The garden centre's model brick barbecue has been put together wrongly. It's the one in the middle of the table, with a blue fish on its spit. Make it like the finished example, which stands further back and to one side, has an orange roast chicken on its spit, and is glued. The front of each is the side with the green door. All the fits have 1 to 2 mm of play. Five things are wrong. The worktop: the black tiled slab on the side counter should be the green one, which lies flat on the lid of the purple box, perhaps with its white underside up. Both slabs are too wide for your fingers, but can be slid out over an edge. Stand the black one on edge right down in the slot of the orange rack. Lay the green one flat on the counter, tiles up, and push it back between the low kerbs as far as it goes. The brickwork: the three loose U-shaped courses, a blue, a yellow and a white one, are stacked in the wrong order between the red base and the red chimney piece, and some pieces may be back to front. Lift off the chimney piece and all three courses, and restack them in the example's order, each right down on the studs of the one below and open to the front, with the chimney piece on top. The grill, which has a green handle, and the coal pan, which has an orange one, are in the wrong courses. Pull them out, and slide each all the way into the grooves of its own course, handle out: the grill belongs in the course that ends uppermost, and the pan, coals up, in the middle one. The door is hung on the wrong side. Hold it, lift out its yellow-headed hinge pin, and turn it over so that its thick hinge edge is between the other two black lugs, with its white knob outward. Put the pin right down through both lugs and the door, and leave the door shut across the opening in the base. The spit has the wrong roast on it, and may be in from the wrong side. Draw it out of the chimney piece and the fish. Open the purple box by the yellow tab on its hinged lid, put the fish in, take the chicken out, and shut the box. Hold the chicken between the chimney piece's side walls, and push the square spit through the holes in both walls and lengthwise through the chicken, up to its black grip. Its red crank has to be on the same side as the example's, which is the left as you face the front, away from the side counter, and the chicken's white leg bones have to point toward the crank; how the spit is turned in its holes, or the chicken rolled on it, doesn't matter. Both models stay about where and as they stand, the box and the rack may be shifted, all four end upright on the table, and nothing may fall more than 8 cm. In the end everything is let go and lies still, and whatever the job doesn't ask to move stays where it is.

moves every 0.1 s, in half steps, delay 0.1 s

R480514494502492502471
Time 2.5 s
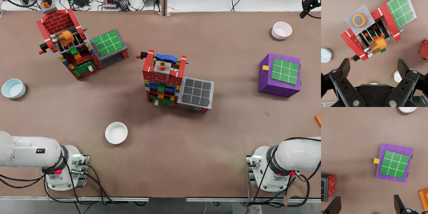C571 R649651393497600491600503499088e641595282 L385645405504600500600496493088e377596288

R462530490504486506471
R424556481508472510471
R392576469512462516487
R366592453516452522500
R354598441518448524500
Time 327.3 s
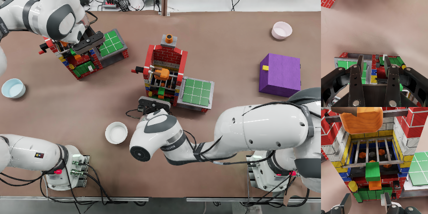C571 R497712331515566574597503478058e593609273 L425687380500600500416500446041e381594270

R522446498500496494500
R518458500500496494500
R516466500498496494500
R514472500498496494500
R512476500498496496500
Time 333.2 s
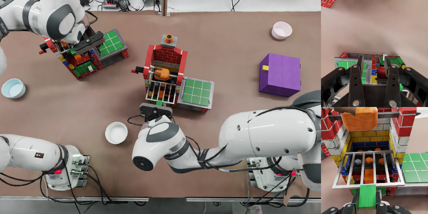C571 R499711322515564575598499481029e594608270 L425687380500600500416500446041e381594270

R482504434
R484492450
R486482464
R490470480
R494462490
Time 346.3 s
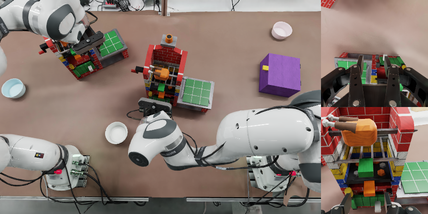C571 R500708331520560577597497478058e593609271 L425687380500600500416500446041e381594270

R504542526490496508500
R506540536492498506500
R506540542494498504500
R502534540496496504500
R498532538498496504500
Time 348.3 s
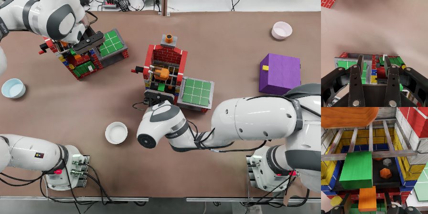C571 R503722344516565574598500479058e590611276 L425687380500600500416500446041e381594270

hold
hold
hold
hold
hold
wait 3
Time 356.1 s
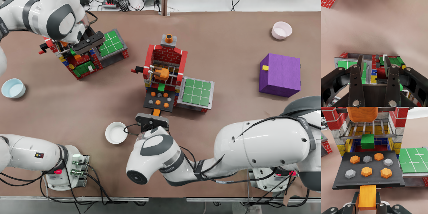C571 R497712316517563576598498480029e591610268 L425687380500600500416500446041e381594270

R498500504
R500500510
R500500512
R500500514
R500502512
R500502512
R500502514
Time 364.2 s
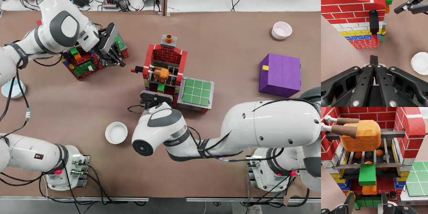C571 R500707334515566574598499481048e596607272 L460688364552584484471499404000e381594269

R479490416498506506500 L540490482502488492500
R475474398500508508500 L534492486502490494500
R473456392502508508500 L530492488502492494500
R481434414504506504500 L524492490502492494500
R490422442506506502500 L520492492502492494500
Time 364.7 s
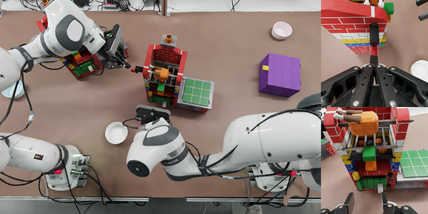C571 R495702315514568572598501480048e597606268 L466688362553583485474499403000e381594269

R498424474506504498500 L516494494502492494500
R502430494504504496500 L512494494502494494500
R504446506504502496500 L510494494502494494500
R504458508 L510494494502494494500
R506470508504502496500 L510494494502494494500
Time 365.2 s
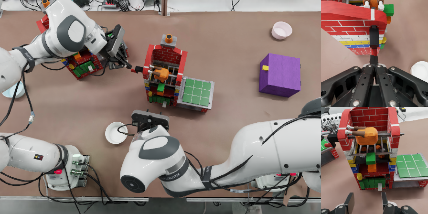C571 R495690311514566574598501480048e599605266 L467688362554583485475499403000e381594268

R506476506 L506494494502494496500
R504484506 L502496494
R502488504 L498496496
R500490504 L498496498
R500490504
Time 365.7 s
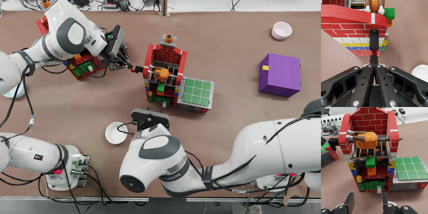C571 R495688311515566574598500480048e600605266 L468687361556582487477500403000e381594267

R500490504
R500492502
R498496502
hold
hold
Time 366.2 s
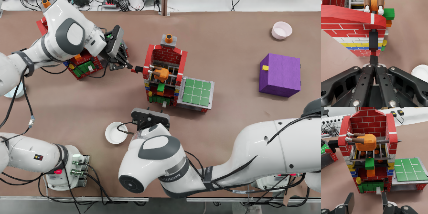C571 R496687311516565574598500479048e599605266 L468687361556582488478501403000e381594266

R498502502
R498502502
R496502502
R496502502
R496502502
R496502502
R496502502
R496502502 L508502500
R496502502 L514502500
L514502500
L516500500
L518500500
L518500502
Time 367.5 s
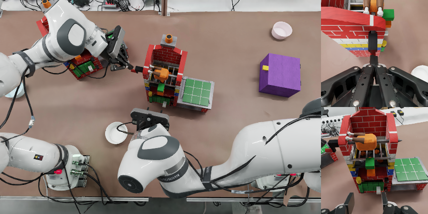C571 R496687311516565574598499479048e599605266 L469687360555582488478500403000e381594266

L518500502
L518500502
L518500504
L518500504
L518498504
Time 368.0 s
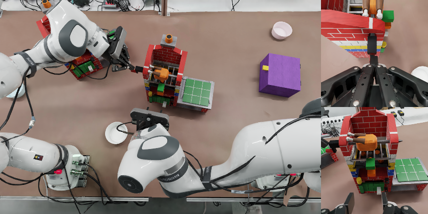C571 R495687312516565575598500479048e599605266 L470687360555583488478501403000e381594266

L516498504
L516498506
L514498506
L512498506
L512498506
L512498506
L512498506
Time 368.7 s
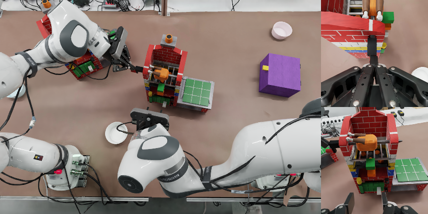C571 R495687312516565575598500479048e599605266 L471687360555582488478501403000e382594266

L508500504
L506500502
hold
hold
hold
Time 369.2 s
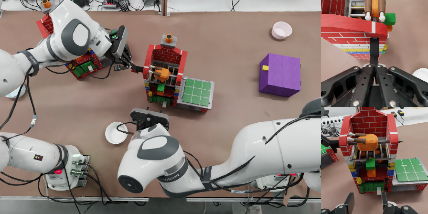C571 R495687312516565575598500479048e599605266 L472687360556582487477500403000e382594268

hold
hold
hold
hold
L500500498
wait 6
L494500500500502500540
L488500500500502500540
L478496504500502500540
L468494506500502500540
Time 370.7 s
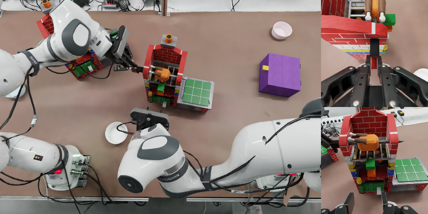C571 R495687312516565575598500479048e599605266 L472687360556582487477500403027e382594268

L448484510500502500533
L434478512500502500520
L428474513500504500508
L430472508
L434476504
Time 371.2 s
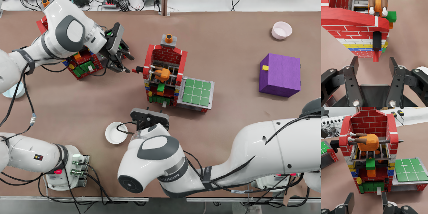C571 R495687312516565575598500479048e599605266 L467685363557581487479499402060e381594267

L440480502504504504500
L446484500504506504500
L448488498504506506500
L448490498504506506500
L446490498504506506500
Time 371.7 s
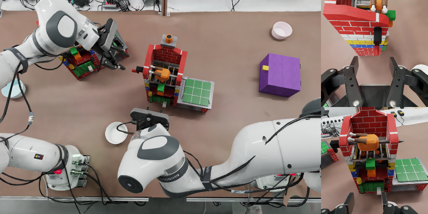C571 R495687312516565575598500479048e599605266 L464682364558580487479499402060e380594266

L446490498504506506500
L446490498504506506500
L450494496504506508500
L456496496504506508500
L460498494502506508500
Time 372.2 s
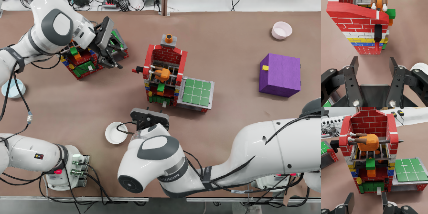C571 R495687312516565575598500479048e599605266 L461681365559580488480500402060e380594265

L462498494502506506500
L462498494502506506500
L462498496504506506500
L466496496504506506500
L478496496
L490498496
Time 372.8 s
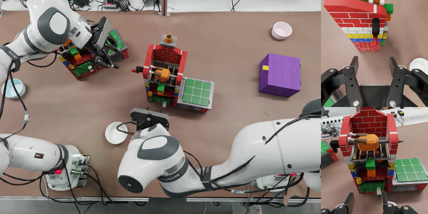C571 R495687312516565575598500479048e599605266 L456680364556582487477500403060e379594264

L498502496
L500504498
L502506498
L502506498
L502506498
L502504500
hold
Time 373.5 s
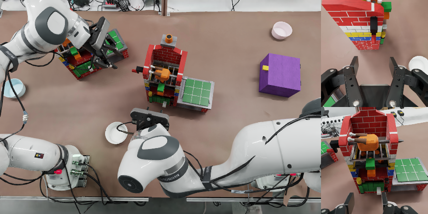C571 R495687312516565575598500479048e599605266 L456680364555582487476500403060e379595263

hold
hold
hold
hold
hold
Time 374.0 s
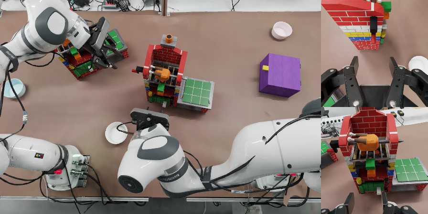C571 R495687312516565575598500479048e599605266 L456681364555582487476500403060e379595263

hold
hold
hold
hold
hold
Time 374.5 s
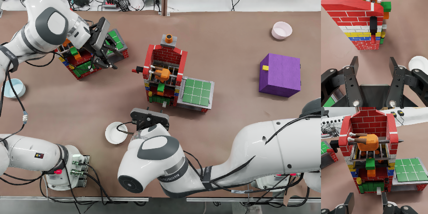C571 R495687312516565575598500479048e599605266 L456681364555582487476500403060e379595263

hold
hold
hold
hold
hold
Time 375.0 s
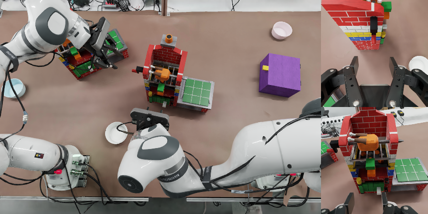C571 R495687312516565575598500479048e599605266 L456681364555582487476501403060e379595263

done
